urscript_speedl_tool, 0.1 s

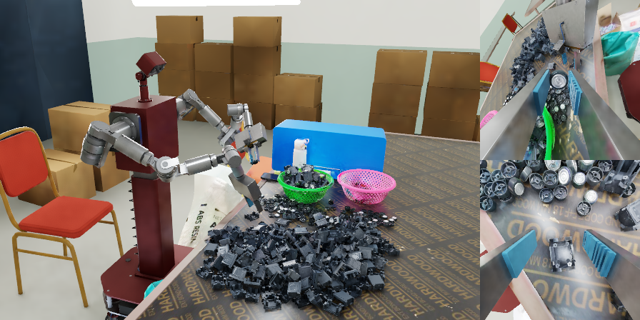R 64 814 1651, 36 90 23, 55 -1 -84, 59. L 65 657 1801, 12 58 -80, -83 51 24, 23. Camera 863, 0 34 94, 100 0 0

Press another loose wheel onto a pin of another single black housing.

speedl(in_tool([-0.022, -0.002, -0.024, 0.14, -0.05, -0.23]), a=5) # right
rq_move(53) # right
speedl(in_tool([0.000, 0.000, 0.000, 0.00, 0.00, 0.00]), a=5) # left
rq_move(255) # left
